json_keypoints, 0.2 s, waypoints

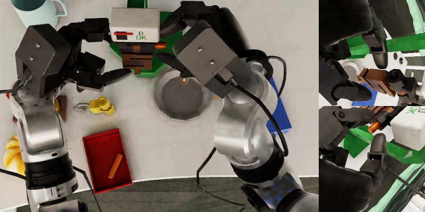R 332 0 281, 27 81 -51, 96 -20 19, 22, tips 3 69 130, 2 99 125, -44 44 62. L 343 55 243, -20 -95 -26, -98 21 1, 39, tips 15 -57 131, 14 -102 134, -33 -36 59. Camera 65 55 777, 34 -6 -94, -18 -98 0
{"right": {"points": [299.5, -97.1, 343.1, 312.4, 4.7, 277.5, 352.5, -3.8, 285.4], "thumb": [3.5, 69.0, 129.9], "index": [1.8, 98.6, 125.5], "middle": [-43.6, 44.4, 62.1]}, "left": {"points": [367.5, 168.2, 274.2, 314.7, 60.8, 243.7, 372.0, 48.8, 243.1], "thumb": [15.1, -57.3, 131.2], "index": [14.2, -101.8, 134.1], "middle": [-32.7, -36.3, 58.9]}}

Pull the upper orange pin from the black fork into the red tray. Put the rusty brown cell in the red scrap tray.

{"right": {"points": [300.2, -95.5, 341.1, 323.1, 4.1, 277.5, 342.3, 0.0, 281.1], "thumb": [4.4, 76.0, 127.7], "index": [3.1, 92.8, 123.6]}, "left": {"points": [363.3, 156.7, 272.0, 330.2, 45.1, 241.0, 349.8, 41.1, 240.8], "thumb": [16.1, -62.4, 130.1], "index": [15.1, -97.3, 133.1]}}
